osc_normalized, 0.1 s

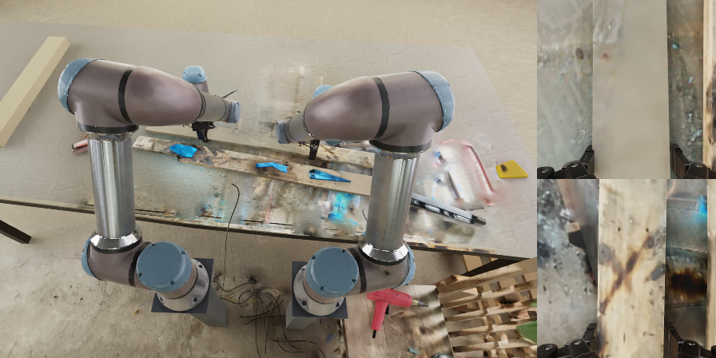R 556 -222 7, 1 0 -100, -99 17 -1, 73. L 629 221 6, 0 0 -100, -99 16 0, 78. Camera -189 -41 976, 53 0 -85, 3 -100 2

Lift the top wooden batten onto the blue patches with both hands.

[0.000, 0.003, 0.039, 0.000, 0.000, 0.000, 0.27, -0.002, 0.000, 0.038, 0.000, 0.000, 0.000, 0.15]
